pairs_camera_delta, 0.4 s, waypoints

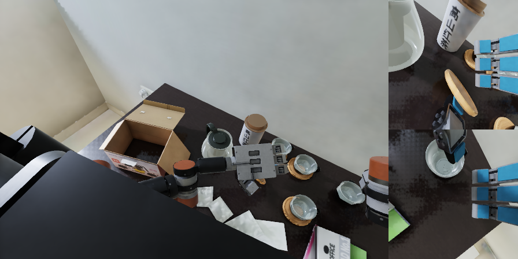R 586 206 608, -22 63 74, -96 -29 -3, 29, tips -99 -65 136, -96 -106 133, -69 -121 128, -45 -139 126. L 230 153 670, 8 18 98, 81 -58 4, 39, tips -100 64 136, -100 117 136, -73 132 134, -43 141 127. Base. Head 24 52. Camera 682, 0 -61 -79

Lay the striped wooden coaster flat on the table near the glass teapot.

R: position x=+0 y=+0 z=+0 rotation rx=+0.0 ry=+0.0 rz=-0.1 grip=+2 thumb thumb_x=+0 thumb_y=+0 thumb_z=+0 index index_x=+0 index_y=+0 index_z=+0 middle middle_x=+0 middle_y=+0 middle_z=+0 ring ring_x=+0 ring_y=+0 ring_z=+0 | L: position x=-26 y=+25 z=+12 rotation rx=-0.6 ry=-1.1 rz=-0.9 grip=+18 thumb thumb_x=-1 thumb_y=-4 thumb_z=+2 index index_x=-7 index_y=+11 index_z=+4 middle middle_x=-7 middle_y=+12 middle_z=+5 ring ring_x=-6 ring_y=+11 ring_z=+6 | base forward=+0 left=+0 turn_left=+0.0
